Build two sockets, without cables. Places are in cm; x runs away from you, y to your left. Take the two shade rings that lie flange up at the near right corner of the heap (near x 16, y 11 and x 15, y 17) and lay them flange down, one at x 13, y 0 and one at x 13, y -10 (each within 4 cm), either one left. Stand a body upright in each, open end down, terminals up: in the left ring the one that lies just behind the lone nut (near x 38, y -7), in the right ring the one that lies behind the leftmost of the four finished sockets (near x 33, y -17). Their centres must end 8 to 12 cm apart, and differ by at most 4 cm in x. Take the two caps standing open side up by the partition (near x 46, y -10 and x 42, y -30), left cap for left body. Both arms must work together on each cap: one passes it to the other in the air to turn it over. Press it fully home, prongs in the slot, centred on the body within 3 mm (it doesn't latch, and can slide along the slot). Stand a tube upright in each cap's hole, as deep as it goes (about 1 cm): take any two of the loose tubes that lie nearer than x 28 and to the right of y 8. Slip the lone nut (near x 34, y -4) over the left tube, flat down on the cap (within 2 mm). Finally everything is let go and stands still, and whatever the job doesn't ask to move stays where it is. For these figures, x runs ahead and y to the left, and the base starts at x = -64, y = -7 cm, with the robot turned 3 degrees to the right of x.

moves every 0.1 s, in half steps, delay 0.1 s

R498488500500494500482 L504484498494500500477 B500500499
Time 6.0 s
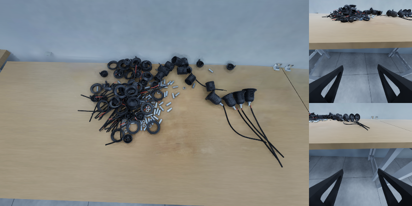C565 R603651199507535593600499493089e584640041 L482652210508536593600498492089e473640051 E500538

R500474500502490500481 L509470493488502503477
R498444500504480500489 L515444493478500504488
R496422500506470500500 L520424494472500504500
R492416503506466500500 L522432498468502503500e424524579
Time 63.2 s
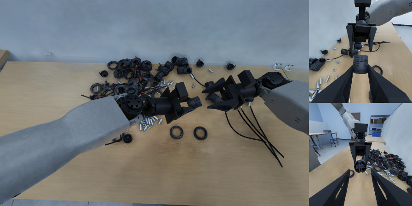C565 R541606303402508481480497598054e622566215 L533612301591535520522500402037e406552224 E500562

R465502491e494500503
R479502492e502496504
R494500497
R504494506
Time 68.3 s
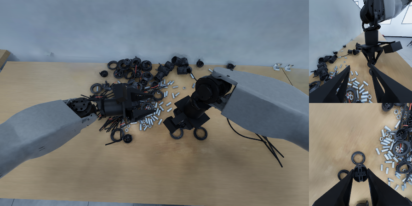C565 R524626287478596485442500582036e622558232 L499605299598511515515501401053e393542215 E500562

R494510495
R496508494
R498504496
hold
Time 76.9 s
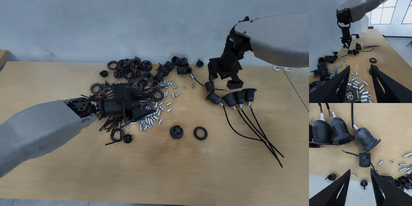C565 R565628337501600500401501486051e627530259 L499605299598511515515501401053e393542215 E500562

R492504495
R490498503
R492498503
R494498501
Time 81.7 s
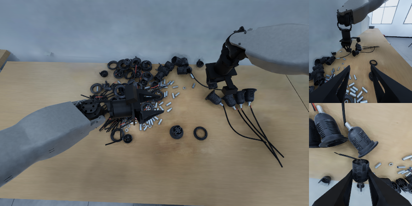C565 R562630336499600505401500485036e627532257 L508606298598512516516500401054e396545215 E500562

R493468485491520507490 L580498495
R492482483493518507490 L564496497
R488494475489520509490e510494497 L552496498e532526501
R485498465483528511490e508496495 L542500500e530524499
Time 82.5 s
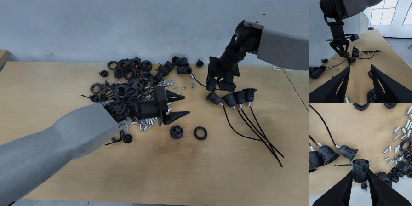C565 R557621328485598491403487521036e631530255 L527605297598510515515500401053e405554217 E500562

R486498459481532512490
R487498461481532512490
R483496461481532514490
R483494463481532514490
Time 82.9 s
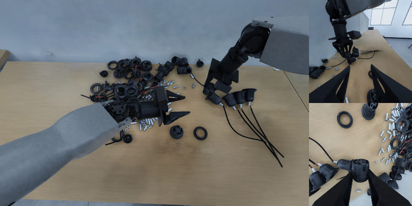C565 R553620321472595484413482545036e634533252 L527605297598510515515500401054e405554217 E500562

R485494463481532512490
R485496461481532512490
R485496461481532514490
R485496461481534514490
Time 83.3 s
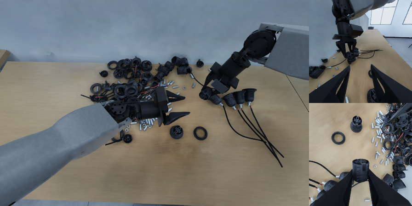C565 R548618315459589480427482566036e637536247 L527606297598511515515501401053e405554217 E500562

R485496461481534512490
R485496461481532512490
R483494461481532514490
R483494461481532514490
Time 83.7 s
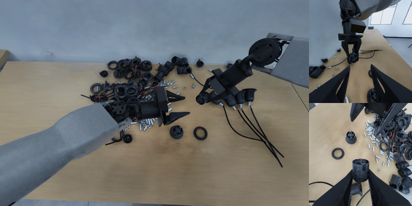C565 R545617309448583480444485582036e640538241 L527606297598511515515501401053e405554217 E500562

R485496461483532511490
R487500463483528511490e512524453
R491500471487518509490e507520463
R492502475491516507490
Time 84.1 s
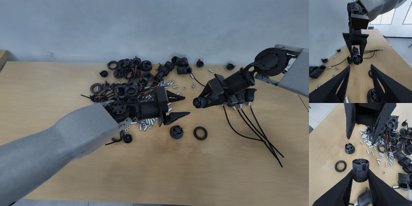C565 R541614303436575484467492594036e643542232 L527606297598511515515501401054e405554217 E500562

R492500479490516505490
R492494481490514505490
R495496484492512505490
R495498488494510504490
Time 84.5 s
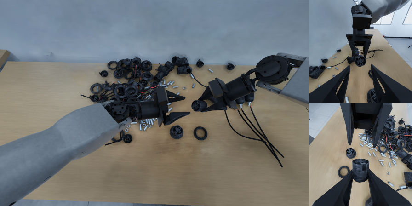C565 R539615300432572486476496597036e644544228 L527606297598511515515501401053e405554217 E500562

R495498486494510504490
R493496485492512505490
R495496488494508503490
R499500492
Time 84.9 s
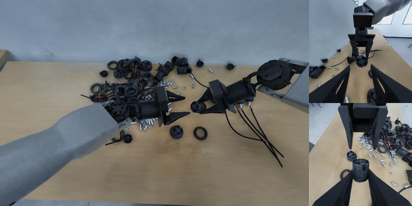C565 R538614298429569489484499599036e645545225 L527606297598511515515501401054e405554217 E500562

hold
hold
hold
L508502497500502498500
L514508495500502496500
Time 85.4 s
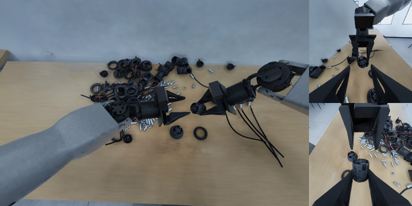C565 R538614297429569489485500599036e646546224 L527606297598511515515501401054e406554217 E500562

L529512491497502494500
L543510490499504494500
L542504494
L536498499
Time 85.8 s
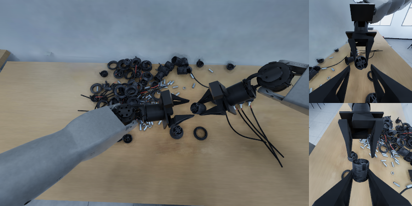C565 R538614297429569489485500599036e646546224 L531609296599509514515499401054e409557217 E500562

L518494504
L507494507
L501496506
L500498504
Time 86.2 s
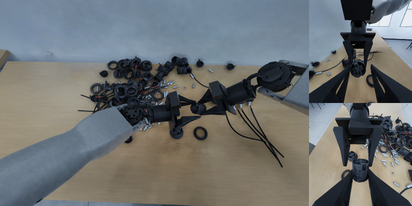C565 R538614297429569489485500599036e646546224 L536609295599508513513499401054e413559218 E500562

L498498502500500500471
L498496502500500500471
L500496500500500500484
L500496500500500500489
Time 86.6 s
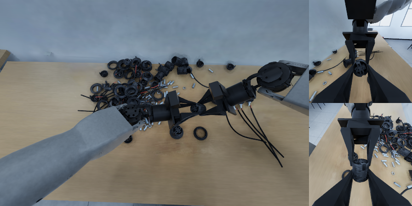C565 R538614296429569489485501599036e646546224 L536610296599508514514499401036e413559218 E500562

L500496500500500500489
L498498500500500500489
R500498502500500500519
R500498502500500502519
R500498500500500502515
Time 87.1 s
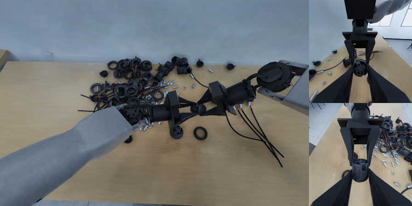C565 R538614297429569489485501599045e646546224 L536610296599508514514499401036e413559218 E500562

hold
hold
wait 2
R508492499 L496498500
R516484503 L492496499
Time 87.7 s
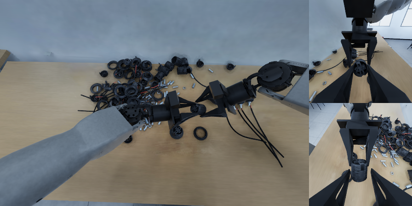C565 R538614297428569489485500599053e646546224 L536610296599508514514499401036e413559218 E500562

R532478519500504498500 L490498497500502504490
R541474537500510500500 L488500495499502510490
R539488559502516500500 L490504495502504518490
R532506572502522500500 L496506496502506522490
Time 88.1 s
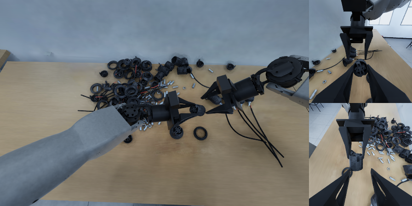C565 R542611299427568490488501599053e648544223 L535610295599511513513499401036e411558218 E500562

R526518572500522500500 L504504498502508524490
R516518567500522500500 L506502497504508524490
R512518567500522500500 L506502497504506524490
R512518569500522502500 L504504498502506524490e499492510
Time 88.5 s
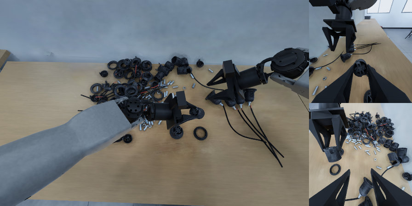C565 R549613315427569504505500600053e646545226 L535612294595529507507502400036e409555221 E500562

R508510551500514502500e473518508 L504500498501504516490e501496506
R508510547500514500500e471518509 L506500497501504514490
R511520555498518500500 L508504495502506520490
R509524563498522500500 L508504495504508524490
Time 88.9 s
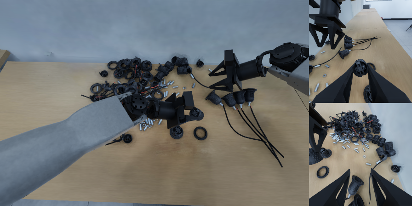C565 R553615328428568514518499598053e641548228 L536614293591542505504503400036e409554223 E500562

R506516546500516500500 L508496499503506514490
R504512546500514502500 L506498499503504516490
R511512563500518502500 L506506496502506522490
R514516575500522502500 L509504493502508524490
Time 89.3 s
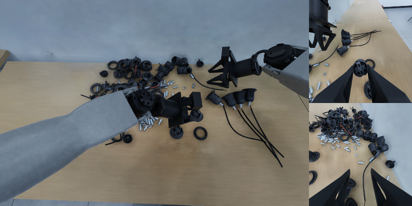C565 R555621337430568522530500595053e636550230 L536616292584554502500504400036e409553227 E500562

R504508550500516502500 L508496501503506514490
R502508550500516502500 L508496501503504514490
R509512559500518500500 L510502495502506520490
R512516573500522500500 L511504493502508524490
